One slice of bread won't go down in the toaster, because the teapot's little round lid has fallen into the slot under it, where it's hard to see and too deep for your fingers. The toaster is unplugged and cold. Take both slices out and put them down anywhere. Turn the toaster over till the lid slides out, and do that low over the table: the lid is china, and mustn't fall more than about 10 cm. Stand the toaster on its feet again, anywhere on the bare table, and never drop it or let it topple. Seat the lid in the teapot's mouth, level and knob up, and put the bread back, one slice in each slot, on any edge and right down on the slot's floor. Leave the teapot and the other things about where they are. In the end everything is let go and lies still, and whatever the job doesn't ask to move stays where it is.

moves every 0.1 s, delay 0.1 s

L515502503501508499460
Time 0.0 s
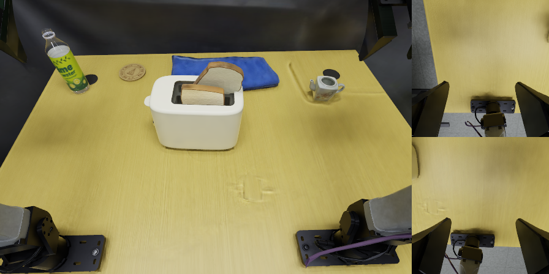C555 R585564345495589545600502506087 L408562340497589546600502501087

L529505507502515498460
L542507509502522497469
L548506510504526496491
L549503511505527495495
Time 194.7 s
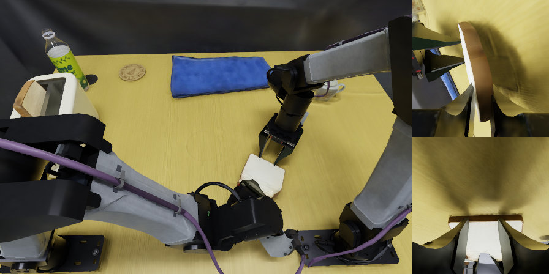C555 R545637331488598483582500443039 L533631309561556557464583457014

R510446509 L504464498499499493494
R515441509497499501500 L500453495499500495500
R514452505497499501500 L498452493499500496500
R510468497497499501500 L499455494499500496500
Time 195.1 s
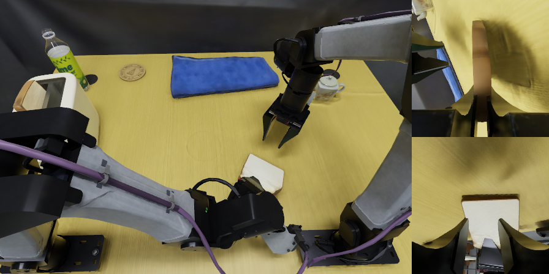C555 R547624338488598486582502442039 L533626309561554558467584457008

R507483487494498500500 L503461494499500494500
R504487489496499501500 L506462494499500493500
R503488493 L508459494499500491500
R503488496 L510456494499501490500
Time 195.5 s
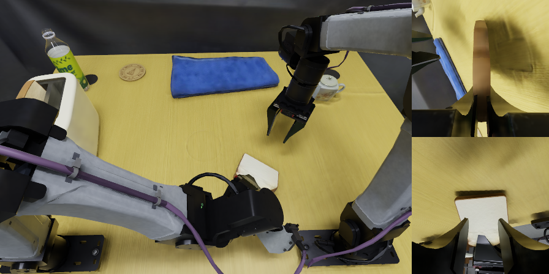C555 R548620337489598483582500443039 L529624309558558557463582456007

R503488496 L511454494500501489500
R503488496 L512454494500501489500
R502488496 L513457494500501489500
R502489496 L513460494500500489500
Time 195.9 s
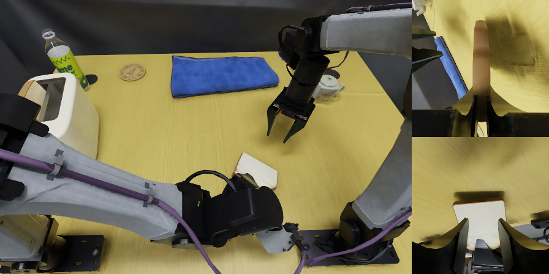C555 R548620337489598483582499443039 L529622308558558557463582456007

R502489498 L514461495500500489500
R501490499 L515460495500500488500
R501490499 L515460496500500488500
R501490500 L515460497500500488500
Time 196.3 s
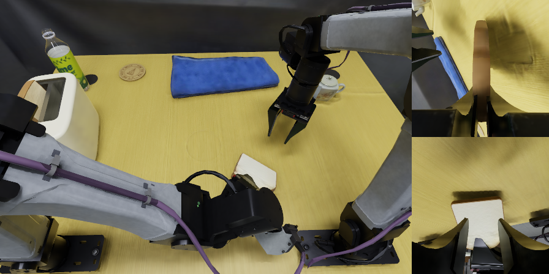C555 R549620336489598482582499443039 L528622308558558557462581456007

R501490500 L515460497500500488500
R501490500 L516460496500500488500
R501490500 L516459497500500488500
R501490500 L516460497500500487500
R500491500 L515460496500500488500
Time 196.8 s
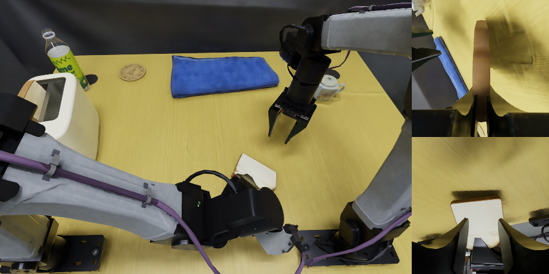C555 R549619336489598482582499443039 L528622308558558557461581456008

R499493501 L515461496500500488500
R498497500 L515461496500500488500
R498499500 L515461497500500487500
L515460497500500487500
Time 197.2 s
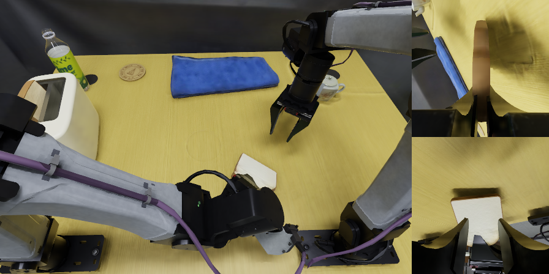C555 R549618336489598483582500443039 L528622308558559557461581456008

L515460496500500487500
L515461496500500488500
L515461497500500488500
L515460497500500488500
L515460496500500488500
L515460496500500487500
L515460497500500487500
L515460497500500487500
L515460497500500487500
L515460497500500487500
L515460496500500487500
L514464497500500488500
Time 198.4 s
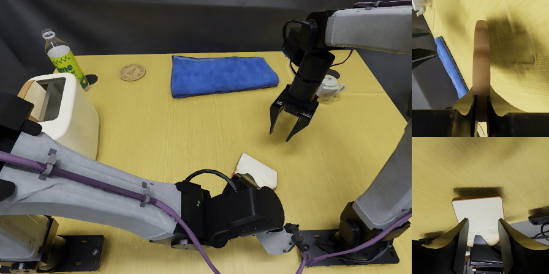C555 R549617336488598483582500443039 L529618308560557557464582456008

L510475497500500492500
L506486499500500495500
L505488499500500496500
L505489499500500496500
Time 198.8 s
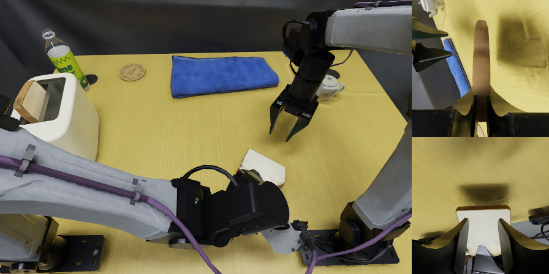C555 R549617336488598483582500443039 L531615307562554557467584456008

R507491500505497498520 L492481503498494493495
R514482500510493496520 L479474507495488490495
R516479500512493495513 L475473509495487490495
R520475500515492493500 L465474513495483491495
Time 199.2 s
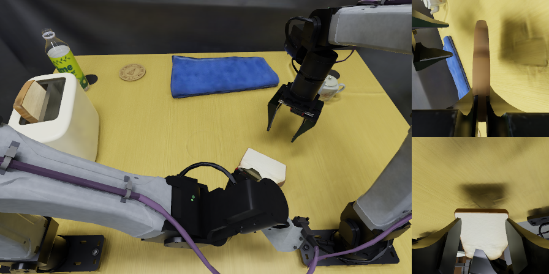C555 R550615336487598487584504445059 L530610307563552557474584452006

R524476500516491491500 L457483516494480493495
R523482500513492490500 L457491516494481496507
R525481500514491489500 L454490519494479496500
R527481500515491489500 L452487519493478495500
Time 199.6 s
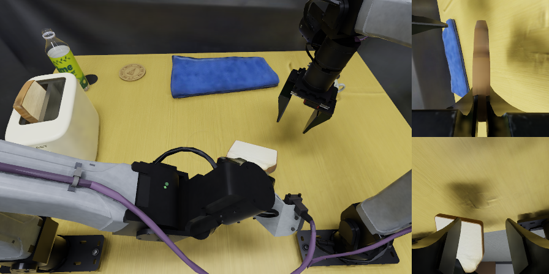C555 R554606337490600501588509453059 L522602309560550562490582444007

R525483501514492490500 L455490517494480496500
R526481502515492489500 L453488517494480495507
R526481502516491489500 L451489517493479495500
R524484502514492489500 L455492516494481497500
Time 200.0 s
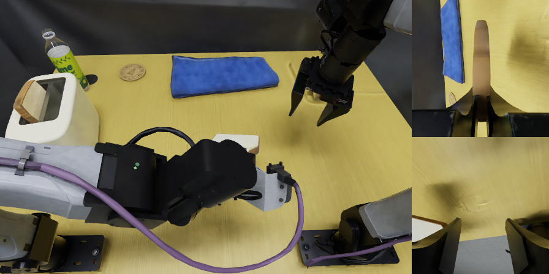C555 R559598336494599515592511462059 L512596313554551567506577437007

R526481503516492489500 L453490516494480496500
R526481504516491489500 L452488516493479496500
R524484506515493489500 L457487514494481496500
R524482507516492489500 L457482515494480494500
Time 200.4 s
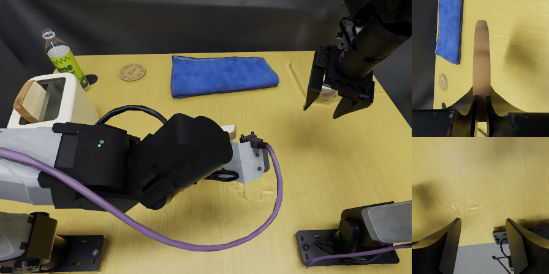C555 R564591335498596529595511471059 L500593317545554571521571433008

R525480508518492489500 L458478515494479493500
R523482509516493490500 L462478514495481493500
R524479511519493490500 L460477514495480493500
R524477514520492490500 L457478513494480493500
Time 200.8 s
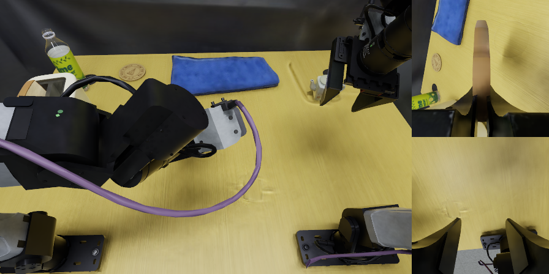C555 R570584334500591541598509480059 L490588320536556574537564433008

R522479516519493490500 L461481512495482494500
R521477517520492491500 L459479511494482493500
R520474518522490491500 L459480510493482493500
R518476519520491492500 L464482509493484494500
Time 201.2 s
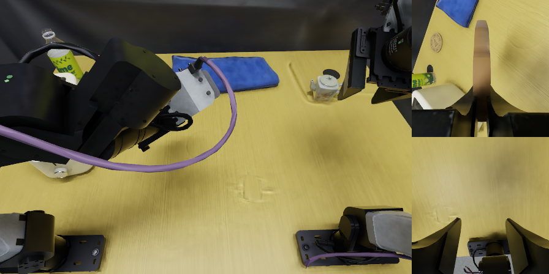C555 R576578333503585552599505488059 L479582325527558577554557438008

R510482519516493494500 L463482507492484493500
R503490520512494496500 L462483506491484493500
R501494520509496498500 L465485505492486493500
R501494520509498499500 L464484505492485492500
